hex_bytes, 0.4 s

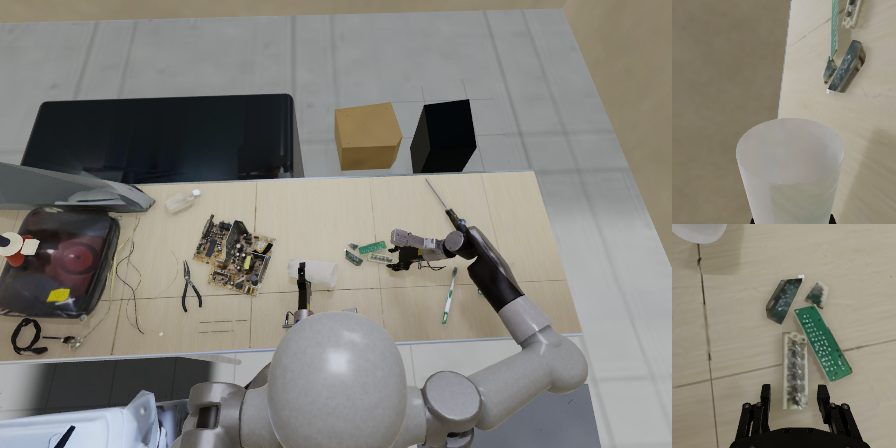R 192 1135 362, -63 77 11, 17 0 99, 46. L -89 1108 307, -3 24 97, 17 96 -23, 62. Camera 1179, 1 92 39, 100 -1 0

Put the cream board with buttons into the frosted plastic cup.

7C681986E7F180680B55E800800800800800800B02
